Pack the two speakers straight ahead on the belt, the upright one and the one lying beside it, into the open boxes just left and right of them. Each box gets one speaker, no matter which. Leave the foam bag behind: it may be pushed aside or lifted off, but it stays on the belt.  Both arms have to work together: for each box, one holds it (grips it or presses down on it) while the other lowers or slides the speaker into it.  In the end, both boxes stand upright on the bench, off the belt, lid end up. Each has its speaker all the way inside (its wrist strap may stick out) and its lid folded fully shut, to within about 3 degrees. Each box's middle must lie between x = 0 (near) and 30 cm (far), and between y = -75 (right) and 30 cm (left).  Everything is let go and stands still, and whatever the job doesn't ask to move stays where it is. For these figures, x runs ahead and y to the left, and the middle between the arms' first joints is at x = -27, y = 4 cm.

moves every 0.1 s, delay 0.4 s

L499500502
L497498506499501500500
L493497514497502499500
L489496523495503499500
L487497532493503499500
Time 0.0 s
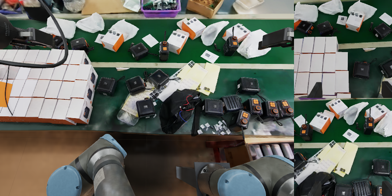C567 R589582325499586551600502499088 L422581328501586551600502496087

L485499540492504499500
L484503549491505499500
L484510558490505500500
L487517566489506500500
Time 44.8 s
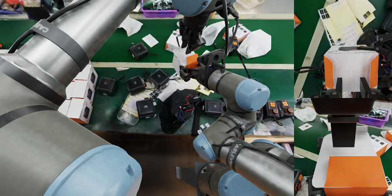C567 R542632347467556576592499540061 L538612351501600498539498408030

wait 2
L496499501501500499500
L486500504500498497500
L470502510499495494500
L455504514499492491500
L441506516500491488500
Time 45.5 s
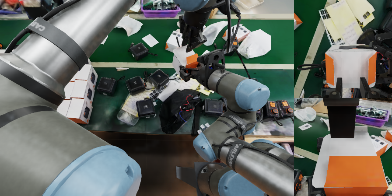C567 R542632347467556576592499540061 L537610351501600499539498408030

L431507514501489485500
L423508512502488483500
L418509507504486482500
L416511502506486482500
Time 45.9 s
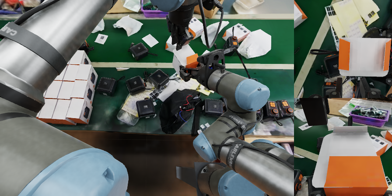C567 R542632347467556576592499540061 L523612355512599499546494412030

L417512496509485481500
L421514491512485482500
L426515487515484484500
L433516483517484486500
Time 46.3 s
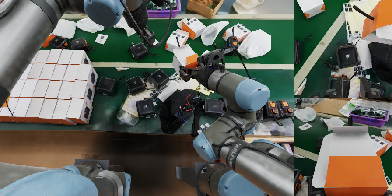C567 R542632347467556576592499540061 L493615358533594507558486420030

L440516481518485488500
L448516481519486491500
L455517482518487493500
L462516484517487495500
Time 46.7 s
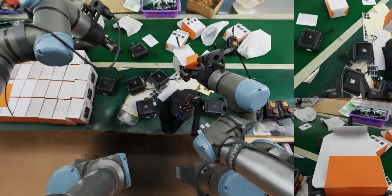C567 R542632347467556576592499540061 L466621353548582531570485430030

L469515486515489497500
L477512489513491499500
L484510492510494500500
L491506495506496500500
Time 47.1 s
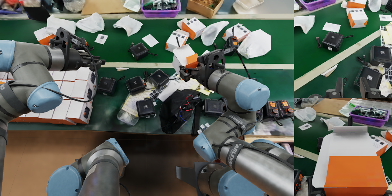C567 R542632347467556576592499540061 L448627347548567557580493441030

L496503498502498500500
hold
hold
hold
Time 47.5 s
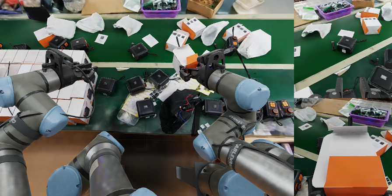C567 R542632347467556576592499540061 L441631343542558570585500448030

hold
R505501504499503500490
R521505515497511500490
R546510531495522501490
